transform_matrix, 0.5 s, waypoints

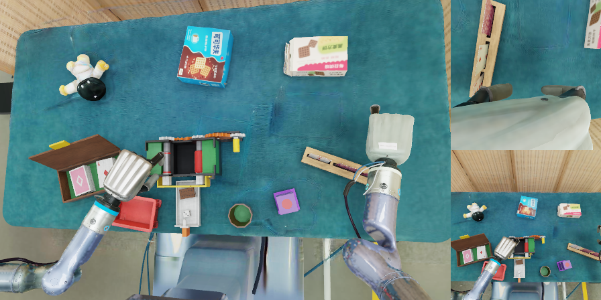R 453 -459 158, 15 6 -99, 99 -9 14, 41, tips -6 95 118, -20 137 140, -25 92 89, -46 87 89, -60 89 72. L 366 59 186, -2 -56 -83, 83 -46 30, 24, tips 24 95 111, 48 127 132, 43 85 81, 56 87 66, 71 88 55. Camera 342 -253 906, 10 19 -98, 1 -98 -19
right matrix: 0.076 0.986 0.149 0.453 0.995 -0.086 0.060 -0.459 0.072 0.144 -0.987 0.158; gripper: 0.041; thumb: -0.006 0.095 0.118; index: -0.020 0.137 0.140; middle: -0.025 0.092 0.089; ring: -0.046 0.087 0.089; little: -0.060 0.089 0.072
left matrix: 0.550 0.835 -0.015 0.366 0.689 -0.464 -0.557 0.059 -0.472 0.296 -0.831 0.186; gripper: 0.024; thumb: 0.024 0.095 0.111; index: 0.048 0.127 0.132; middle: 0.043 0.085 0.081; ring: 0.056 0.087 0.066; little: 0.071 0.088 0.055

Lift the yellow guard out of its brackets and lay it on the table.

right matrix: 0.078 0.986 0.147 0.453 0.994 -0.087 0.059 -0.459 0.071 0.142 -0.987 0.158; gripper: 0.046; index: -0.020 0.136 0.140
left matrix: -0.034 0.988 -0.149 0.326 0.801 -0.062 -0.595 0.040 -0.597 -0.139 -0.790 0.121; gripper: 0.022
